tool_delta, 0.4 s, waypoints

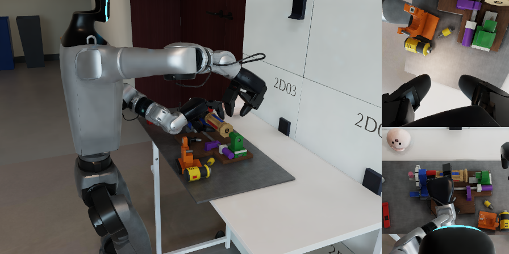R 124 341 868, -24 97 -7, 79 24 57, 34, tips -16 64 128, -17 107 125, -50 44 59. L 88 446 1050, 77 64 9, 59 -76 28, 35, tips 10 62 124, 12 106 131, 46 41 54. Camera 514, 0 40 92, 100 -1 0

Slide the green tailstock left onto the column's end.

R500540554494518503466t503518495i504486496m500500500 L500500500500500500465t500500500i500500500m500500500
